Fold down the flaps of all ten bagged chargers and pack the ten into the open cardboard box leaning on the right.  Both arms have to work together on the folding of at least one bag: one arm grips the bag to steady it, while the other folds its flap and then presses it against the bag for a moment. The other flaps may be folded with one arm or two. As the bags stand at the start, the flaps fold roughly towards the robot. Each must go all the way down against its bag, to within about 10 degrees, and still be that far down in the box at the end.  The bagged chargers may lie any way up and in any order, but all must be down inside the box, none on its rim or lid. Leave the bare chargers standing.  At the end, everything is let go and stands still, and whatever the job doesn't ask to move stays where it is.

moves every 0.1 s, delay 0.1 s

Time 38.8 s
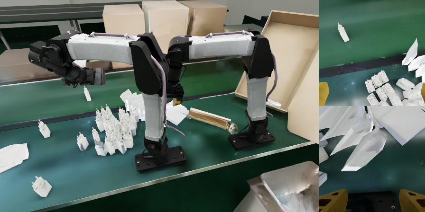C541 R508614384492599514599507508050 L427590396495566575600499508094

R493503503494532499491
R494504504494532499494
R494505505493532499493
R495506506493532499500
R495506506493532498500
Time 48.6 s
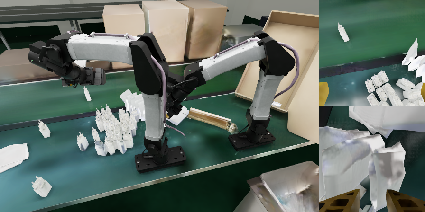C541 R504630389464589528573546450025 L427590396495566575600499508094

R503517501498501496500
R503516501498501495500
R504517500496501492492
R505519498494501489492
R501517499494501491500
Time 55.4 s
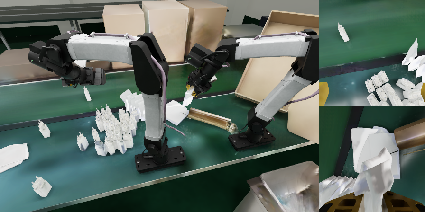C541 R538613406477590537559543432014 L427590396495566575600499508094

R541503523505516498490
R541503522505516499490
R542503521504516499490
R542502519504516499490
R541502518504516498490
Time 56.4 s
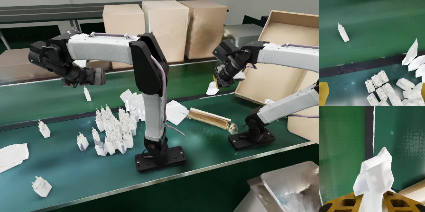C541 R572612422496583555523554419014 L427590396495566575600499508094

R543503509504513498490
R543503507504513498490
R543504505503513497490
R542505503502512497490
R541504503502512498490
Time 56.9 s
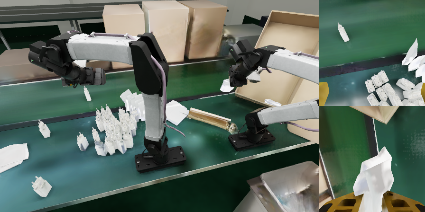C541 R591612425509579561503561421014 L427590396495566575600499508094

R541505501502511498490
R538506500501510499490
R536507499501509500490
R536507498501509500490
R531507498500507500490
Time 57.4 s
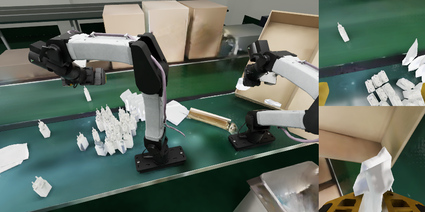C541 R610611426525574563484567428014 L427590396495566575600499508094

R530508498500506501490
R532509499500507502490
R522509499499504502490
R521509499500503502490
R524511500501504502490
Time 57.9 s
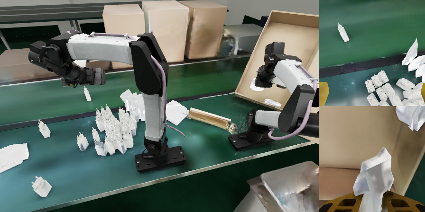C541 R625611424536571560472570435014 L427590396495566575600499508094

R528513498500505502490
R526515499500504503490
R522516500500502503490
R519518500499500503490
R515520501498499503490
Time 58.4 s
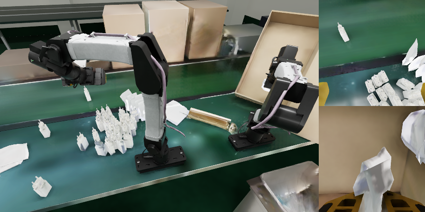C541 R639613423546567558462574445014 L427590396495566575600499508094

R514519502498498503490
R511520502498497503490
R510521501498496503490
R507523502498496503490
R505522502499495503490
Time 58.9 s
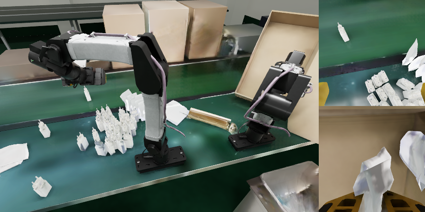C541 R647618422549567556459574446014 L427590396495566575600499508094

R502522503498495503490
R500521502498495503490
R499519503498495503490
R498516502499496503490
R497515503499496503490
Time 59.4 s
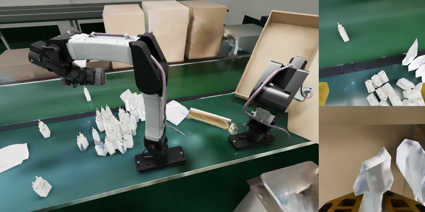C541 R650624422548568556459574446014 L427590396495566575600499508094

R496515503499496503490
R496516502498496503490
R497517502498496503490
R497514502499496503490
R496512502499496503490
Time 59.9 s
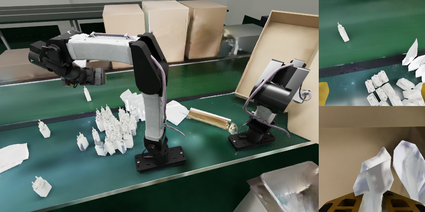C541 R651627422548568556459574446014 L427590396495566575600499508094

R495509502499496503490
R496508502499496502490
R496508502499497502490
R496508502499497502490
R496507502499497502490
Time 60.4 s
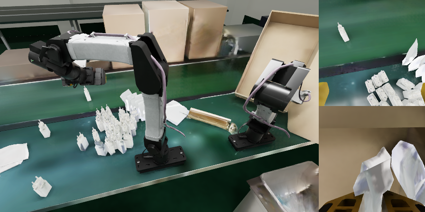C541 R650628422547568556459573445014 L427590396495566575600499508094

R497504502
R499501501
hold
hold
hold
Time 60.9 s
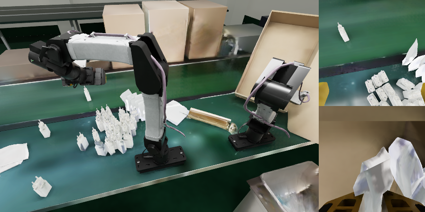C541 R649629422544569557460572444014 L427590396495566575600499508094

hold
R500499500500501500514
R500499499500501500509
R491487494500501500506
R482475489
R474460492
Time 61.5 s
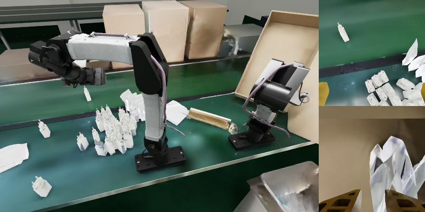C541 R647630420542572555457569442023 L427590396495566575600499508094

R471449501505501495500
R470453505504502495500
R472460504503503496500
R483469502503505497500
R483471503503504497500
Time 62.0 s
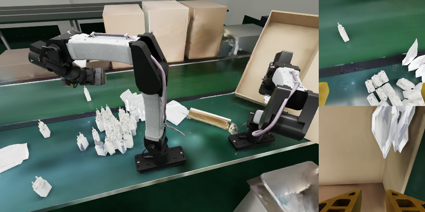C541 R630618420537572558464569438023 L427590396495566575600499508094

R477473505501501497500
R480474506502501497500
R480475507502500497500
R476477507500497497500
R476478508500496497500
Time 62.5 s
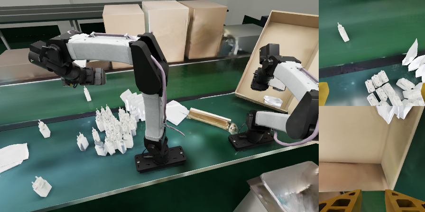C541 R620613422533573559470568433023 L427590396495566575600499508094

R474478510500495497500
R471479511499494497500
R468479512499492498500
R466479512500492498500
R465480512500491498500
